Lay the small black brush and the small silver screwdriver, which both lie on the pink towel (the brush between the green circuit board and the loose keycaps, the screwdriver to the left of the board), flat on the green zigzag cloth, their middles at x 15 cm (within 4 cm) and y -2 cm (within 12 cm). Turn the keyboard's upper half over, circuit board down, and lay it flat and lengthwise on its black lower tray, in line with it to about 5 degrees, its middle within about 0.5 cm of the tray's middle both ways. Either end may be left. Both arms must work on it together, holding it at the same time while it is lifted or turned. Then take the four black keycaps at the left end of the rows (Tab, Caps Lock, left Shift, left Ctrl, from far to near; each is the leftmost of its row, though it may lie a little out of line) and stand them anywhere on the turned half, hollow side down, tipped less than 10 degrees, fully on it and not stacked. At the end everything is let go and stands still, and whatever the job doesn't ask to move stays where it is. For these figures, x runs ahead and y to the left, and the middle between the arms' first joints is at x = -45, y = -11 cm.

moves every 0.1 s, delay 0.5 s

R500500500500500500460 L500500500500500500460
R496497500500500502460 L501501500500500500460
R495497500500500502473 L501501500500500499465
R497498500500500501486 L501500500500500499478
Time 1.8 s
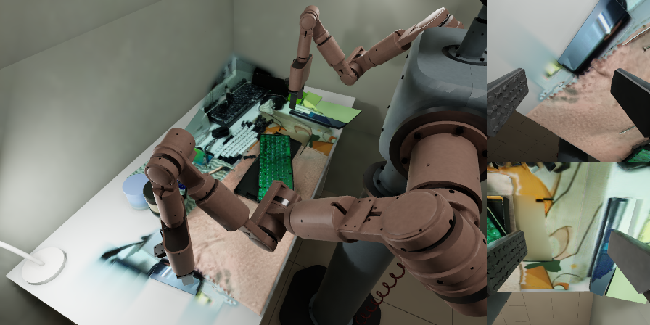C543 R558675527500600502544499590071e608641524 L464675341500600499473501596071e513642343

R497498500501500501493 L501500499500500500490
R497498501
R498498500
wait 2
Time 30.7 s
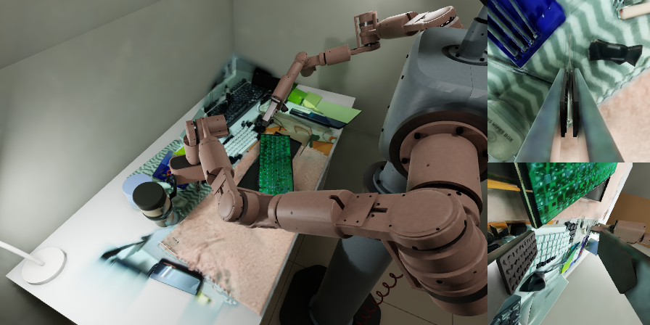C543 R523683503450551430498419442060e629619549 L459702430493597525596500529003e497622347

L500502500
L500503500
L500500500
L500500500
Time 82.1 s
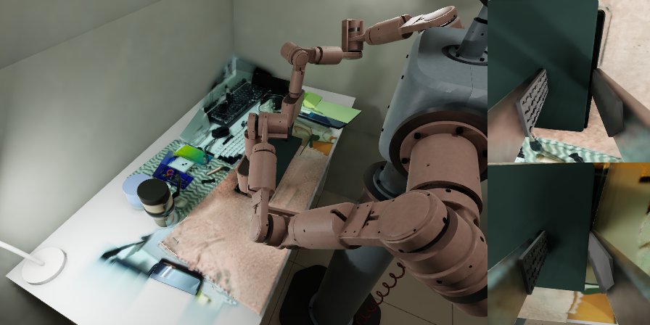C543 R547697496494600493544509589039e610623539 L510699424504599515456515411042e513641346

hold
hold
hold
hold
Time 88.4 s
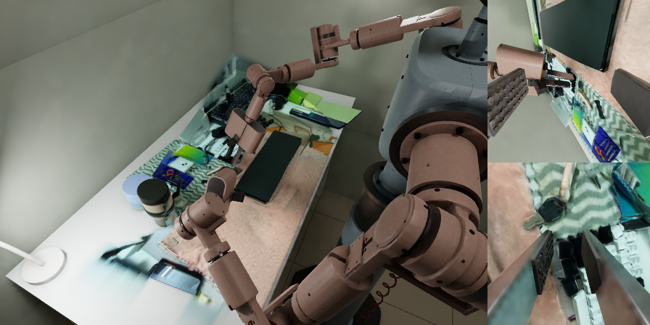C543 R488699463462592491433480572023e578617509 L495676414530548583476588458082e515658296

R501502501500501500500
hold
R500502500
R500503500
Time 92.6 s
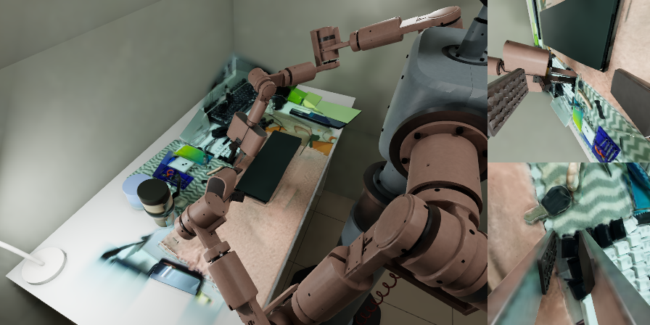C543 R490703463462592492434480572022e579619509 L495676414530548583476588458082e515658296

R500502500
R500503500
R500500500
R500500500
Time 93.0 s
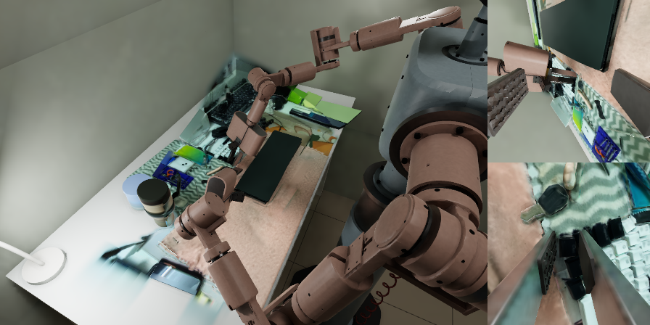C543 R489703464462592492434480573022e579619509 L495676414530548583476588458082e515658296

hold
hold
R502501499
R503501497
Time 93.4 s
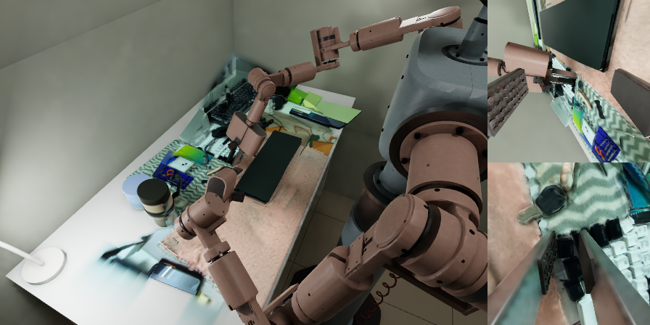C543 R489703464462592492435479573022e579619509 L495676414530548583476588458082e515658296

R502501498
R501502499
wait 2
R501501500500500500495
R501501500500500500495
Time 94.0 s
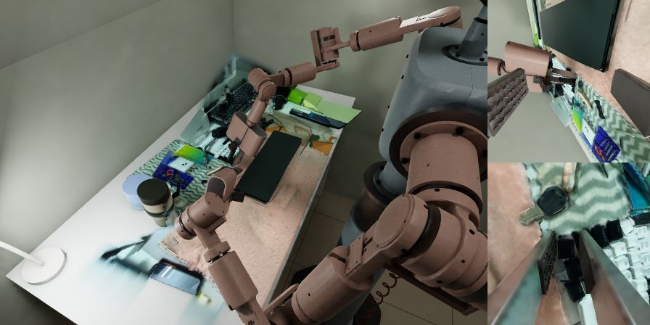C543 R489703464461592492434479572022e579619509 L495676414530548583476588458082e515658296

R501501500500500500495
R501501500500500500495
R501501499500500499495
R501501499500500499495
R501501500500501500495
R501502501500501500495
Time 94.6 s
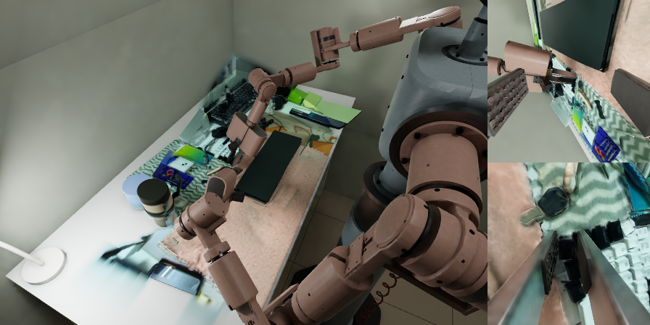C543 R489703463461592492434478572017e579619509 L495676414530548583476588458082e515658296

R501502500500500499495
R501501499500500499507
R502496501
R502490501
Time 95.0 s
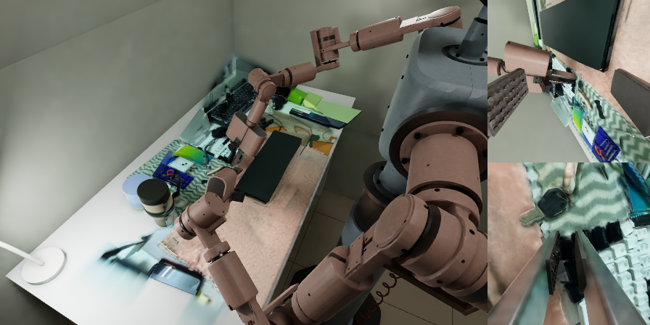C543 R489703463461592492435478572013e579619509 L495676414530548583476588458082e515658296

R504483496
R507479492
R513474485
R517472481
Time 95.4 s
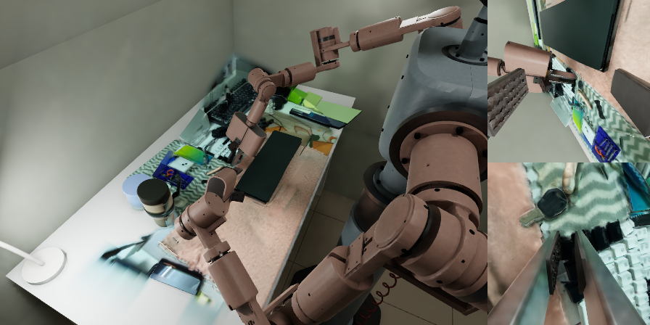C543 R490702463462592492434479573013e579618509 L495676414530548583476588458082e515658296

R520470477
R522468475
R513480485
R502494497
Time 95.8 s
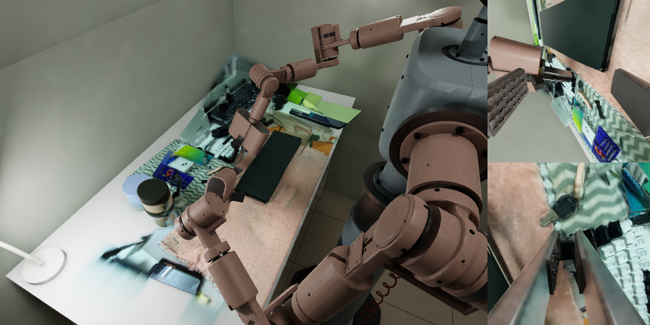C543 R494695459463593492435480573013e579616510 L495676414530548583476588458082e515658296

hold
hold
hold
R502504497500497500500e502503502
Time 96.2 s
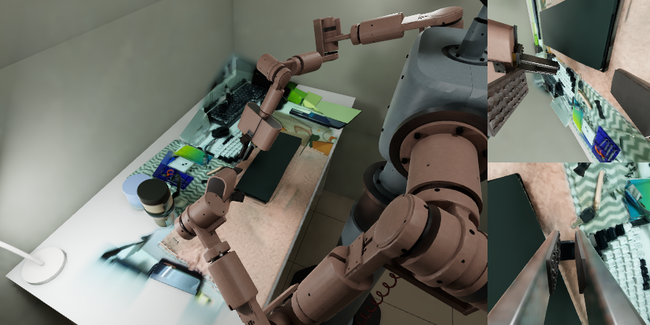C543 R501684451463592492435480573013e578612511 L495676414530548583476588458082e515658296

R509512489500489500500e505507503
R517520481500481500500e507512505
R522525478499479500500e509514505
R521523479499481500500e508513504
R514515486499488500500e505509501
R506506493499495499500e502504500
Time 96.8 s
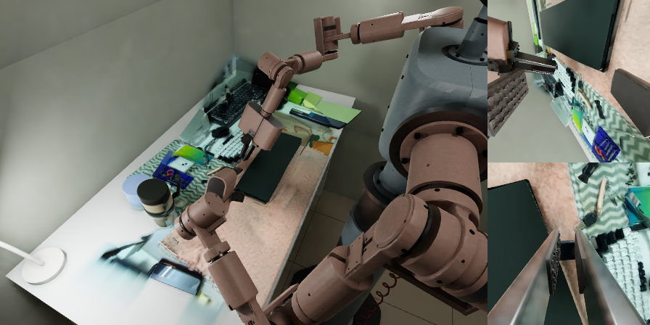C543 R503687448463592489427479564013e578613512 L495676414530548583476588458082e515658296

R502501499
hold
hold
hold
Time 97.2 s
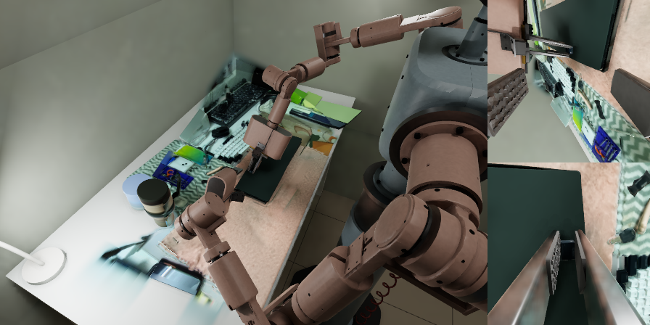C543 R510694441467592479414479546013e581616513 L495676414530548583476588458082e515658296

R499500500500500501490
R498501500
R499502500
R500502500
R500502500
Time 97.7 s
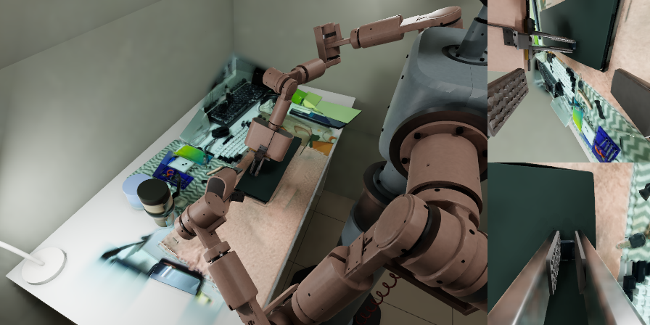C543 R510695441467592479413480545013e581617513 L495676414530548583476588458082e515658296

R499503500
R499503500
R500502500
R500501500
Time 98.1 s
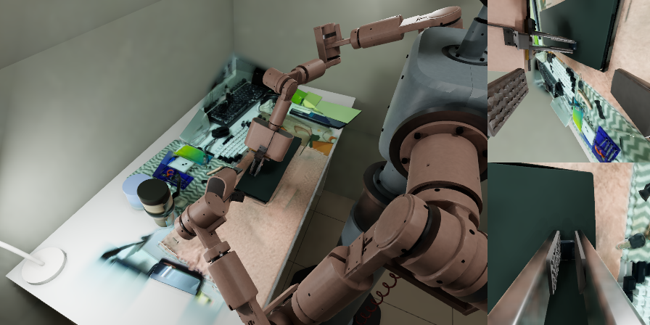C543 R510695441467592479413480545013e581617513 L495676414530548583476588458082e515658296

R500500500
hold
hold
hold
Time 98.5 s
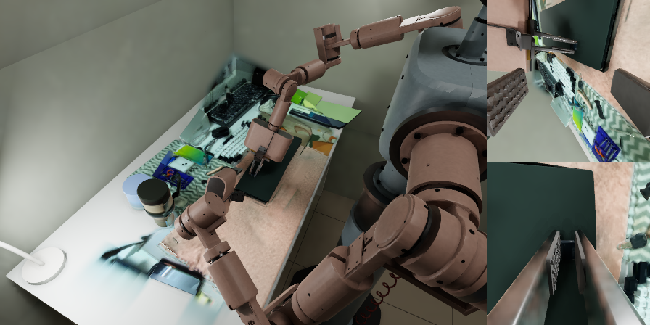C543 R510696441467592479413479546013e581618513 L495676414530548583476588458082e515658296

hold
R500499500
R500499500500500500522
R500500500500500500522
R500500500500500500510
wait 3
R500494500
R500488500
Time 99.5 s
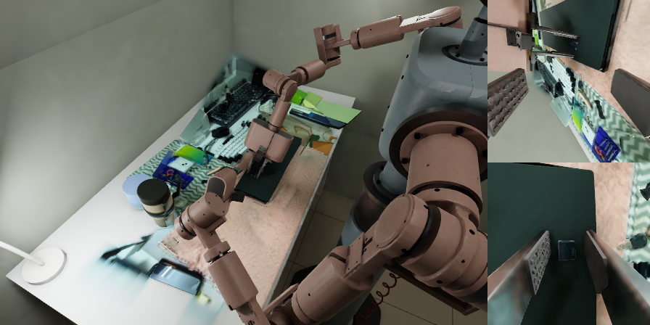C543 R510696441467592479413479545034e581618513 L495676414530548583476588458082e515658296

R500483500
R499479500
R499486500
R499496500
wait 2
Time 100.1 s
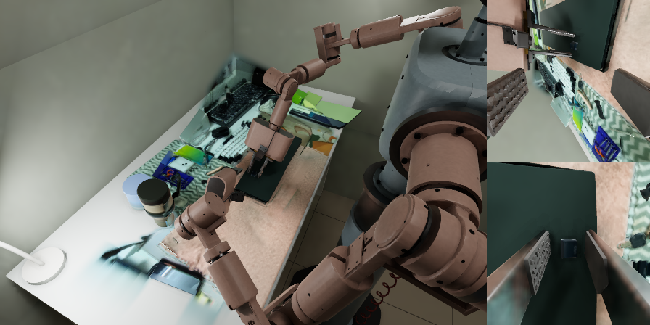C543 R511692441468592479413480545034e581616514 L495676414530548583476588458082e515658296

hold
R496500503e500500500
R484502509e498501497
R471504517501500500500e496502493
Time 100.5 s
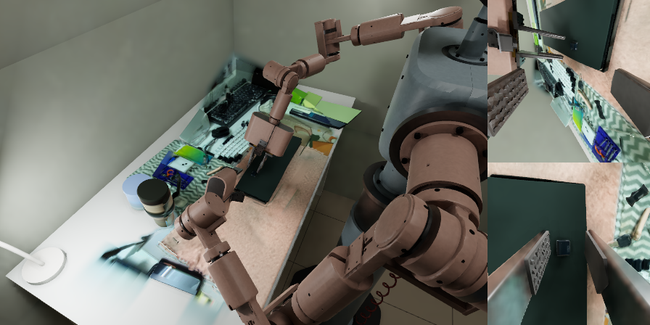C543 R510689441467592479413479545034e580614514 L495676414530548583476588458082e515658296

R462507526e495502490
R461510530501501499500e494502488
R465515535e494503487
R472517534500501498500e495503488
R480518530e495502488
R487515522499501498500e496501490
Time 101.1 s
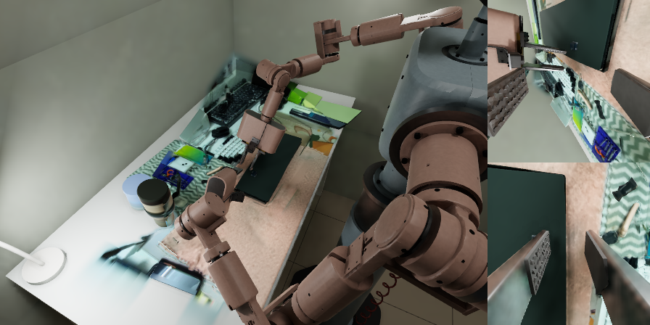C543 R499690449467592480413478544034e579614512 L495676414530548583476588458082e515658296

R494510514e497501493
R498504505e498500496
hold
hold
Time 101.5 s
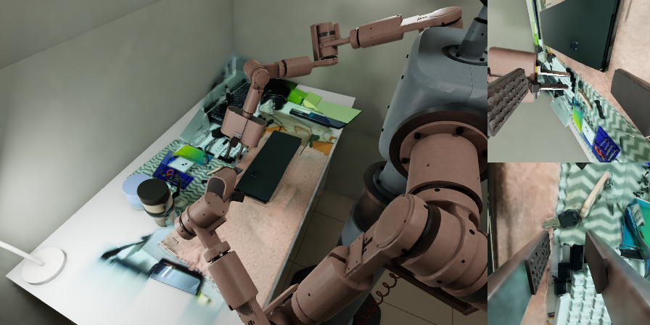C543 R487698464469593481412480544034e577615507 L495676414530548583476588458082e515658296

hold
hold
R500501499500500499495
R500501498500500499495
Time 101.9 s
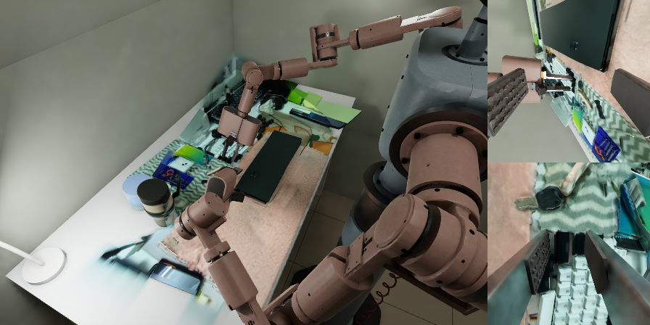C543 R486700466470593481412481545034e576616506 L495676414530548583476588458082e515658296

R500501497500500500495
R501502498501500500495
R500502498500500500495
R500501498
R501501498
R501502498
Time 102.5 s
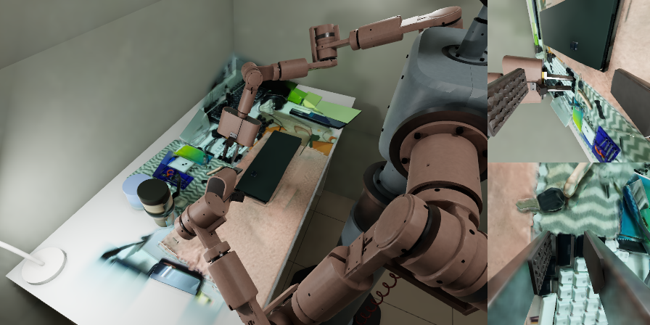C543 R486700465471594481412482545028e576616505 L495676414530548583476588458082e515658296

R500502498501500499500
R500502498
R500502498
R501502500
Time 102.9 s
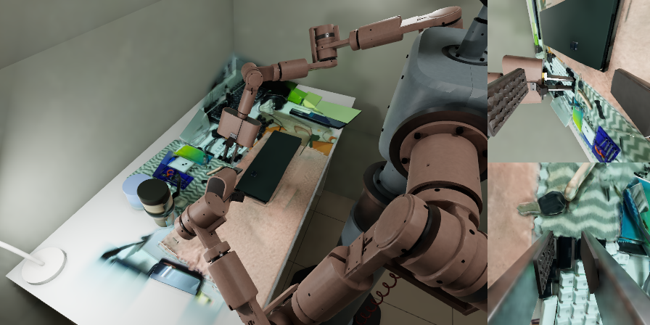C543 R486700465470594481412481544025e576616505 L495676414530548583476588458082e515658296

R501503501
R500503500
R500503500
R501503500
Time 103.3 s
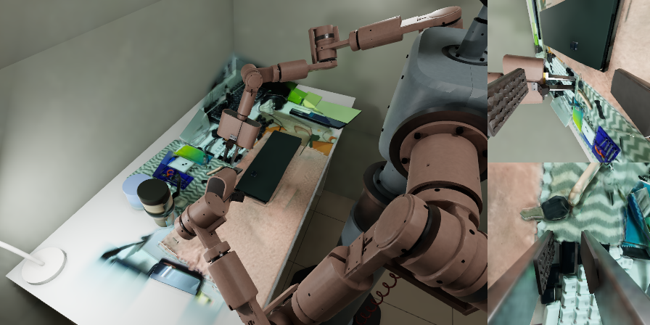C543 R486701463471594481412482544025e575616504 L495676414530548583476588458082e515658296

R500503500
R500503500
R501503500
R501503500
R500503500
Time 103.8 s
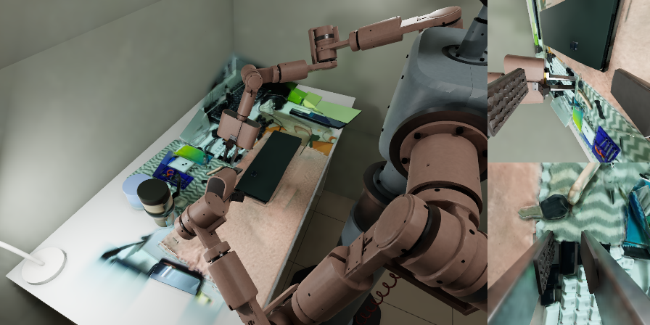C543 R486702464471594481412482545025e575616503 L495676414530548583476588458082e515658296

R500503501
R501503500
R500500500
hold
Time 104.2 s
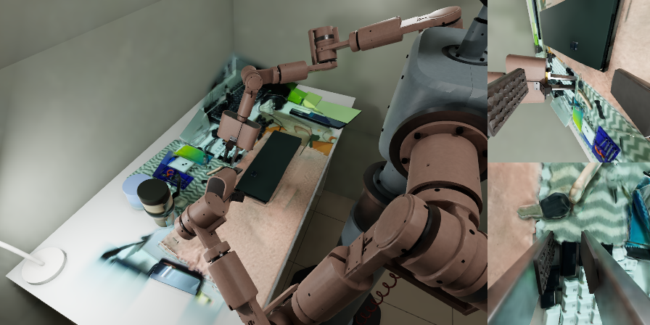C543 R486703464471594481412482545025e575617503 L495676414530548583476588458082e515658296

hold
hold
hold
hold
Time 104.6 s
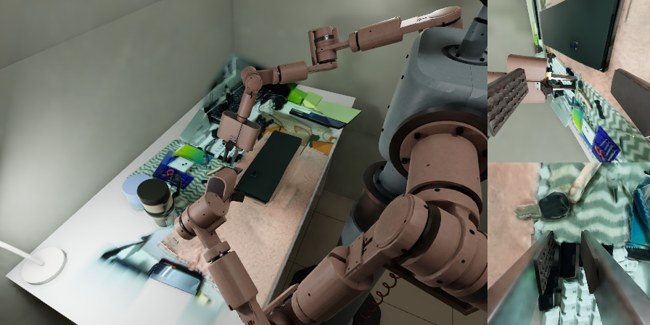C543 R485703464471594481412481545025e575617503 L495676414530548583476588458082e515658296

R500500500500500500495
R500500499500500500495
R500500500500500500495
R500500500500500500495
R500500500500500500495
R500500500500500500495
R500500500500500500495
R500500500500500500495
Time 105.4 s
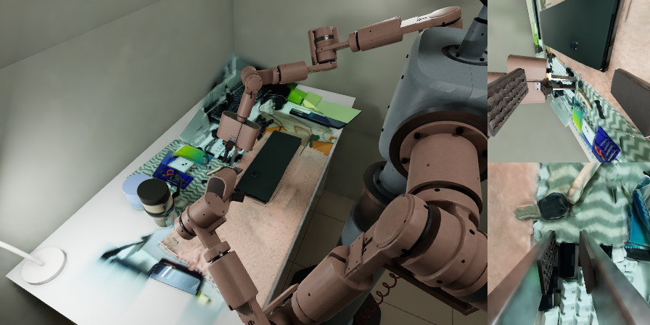C543 R485703464471594481412481544020e575617503 L495676414530548583476588458082e515658296

R500500500500500500495
R500500500500500500495
R500500500500500500495
R501501500500500500495
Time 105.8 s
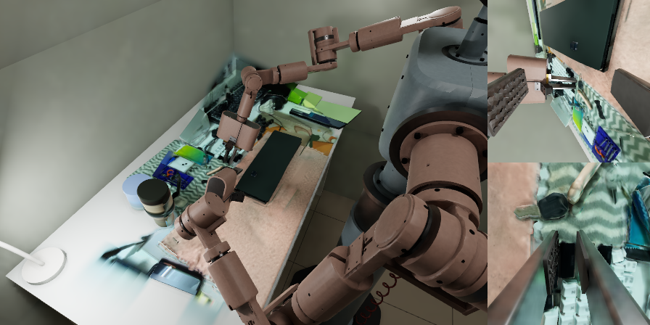C543 R485703464470594481412481544015e575617503 L495676414530548583476588458082e515658296

R500495500500500500507
R500488500
R505482497
R509478496
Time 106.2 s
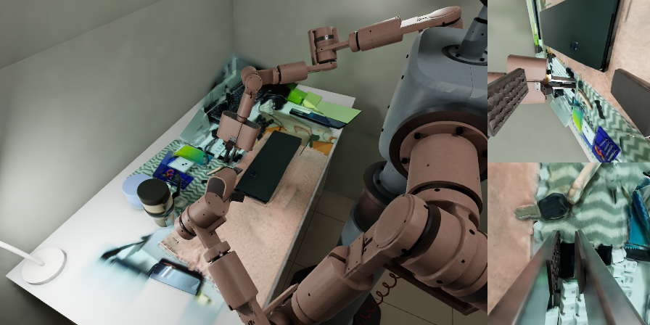C543 R485703464470594481412481544013e575617503 L495676414530548583476588458082e515658296

R517475493
R523473490
R527470488
R530468488
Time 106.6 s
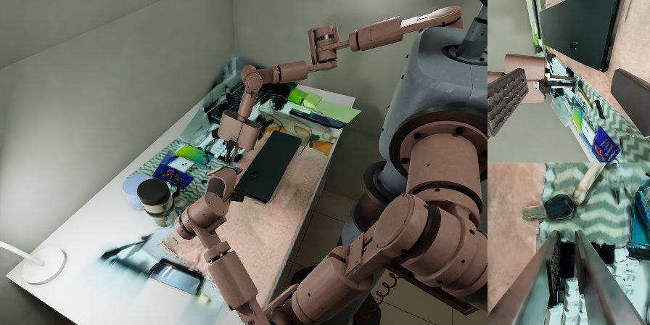C543 R488699462471594481412482545013e576616506 L495676414530548583476588458082e515658296

R517481494
R503495500
hold
hold
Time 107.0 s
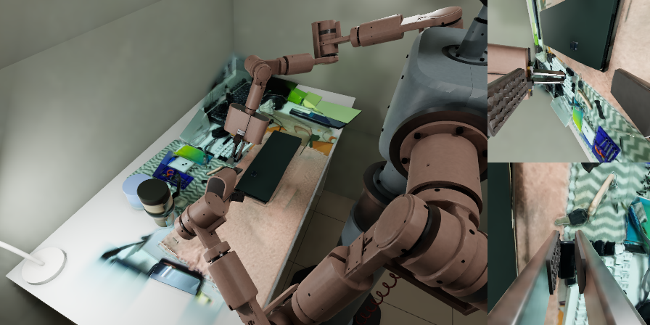C543 R498687457471594481412482545013e578613512 L495676414530548583476588458082e515658296

hold
R508507496e504505503
R528522487e511516507
R544532479e518524510
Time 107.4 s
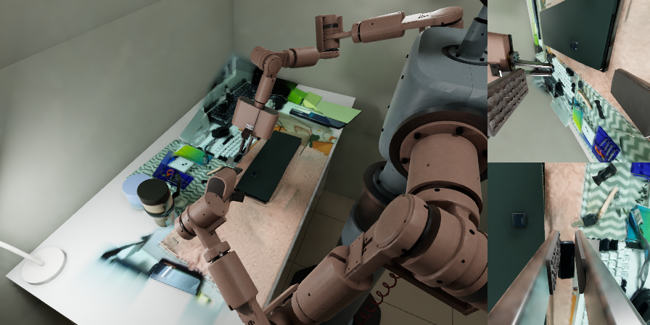C543 R501684456471594481412482544013e581613516 L495676414530548583476588458082e515658296

R540527481e515520508
R520513491e508510504
R505503498
hold
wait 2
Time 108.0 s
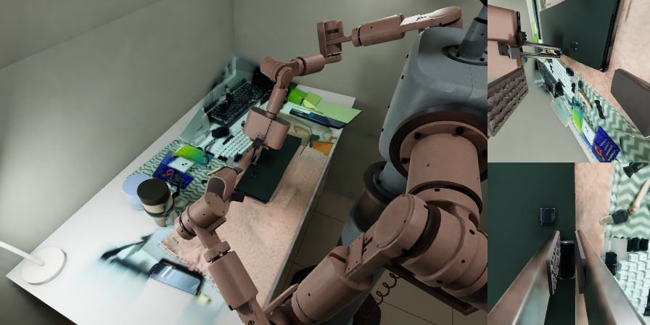C543 R515694449472594481412482544013e584617517 L495676414530548583476588458082e515658296

R499501500499500501490
hold
R500502501
R500502500
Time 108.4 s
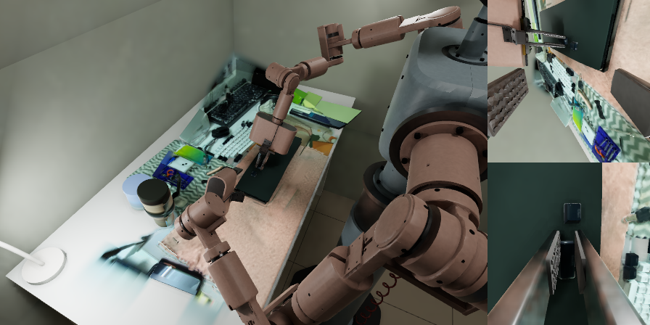C543 R516694449472594481412482544013e585619518 L495676414530548583476588458082e515658296

R500503500
R499503500
R499503500
R500503500
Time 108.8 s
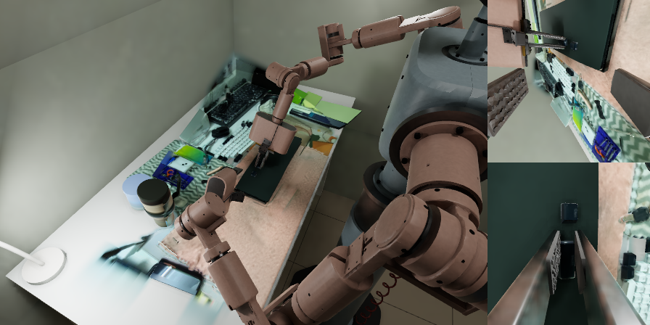C543 R515694449471594481412481544013e585619518 L495676414530548583476588458082e515658296

R500502499
R500502500
R500503500
R500503500
